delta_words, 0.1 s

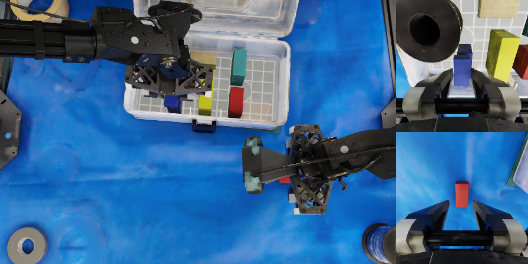R 187 728 74, 0 100 0, 0 0 100, 40. L -53 712 232, -2 100 -1, 100 2 -9, 26. Camera 787, 0 98 21, 100 0 0

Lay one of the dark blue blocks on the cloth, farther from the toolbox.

R left 3 up 3 tipleft 1 open 1 L right 7 up 43 away 2 tipaway 1 tipright 2 close 12
